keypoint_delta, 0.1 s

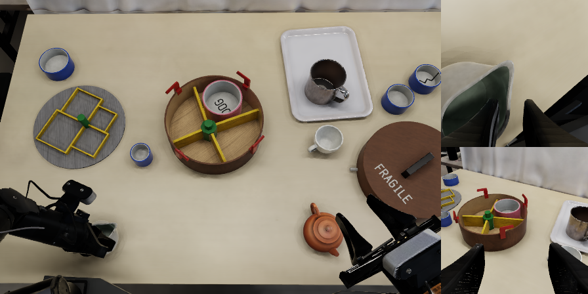R 202 588 128, -46 30 84, 88 -1 48, 53. L -244 790 115, 48 87 -7, 77 -46 -44, 22. Camera 849, -1 93 37, 100 1 0

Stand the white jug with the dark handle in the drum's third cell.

R500500500504500502496500498 L501503500502501499495504504
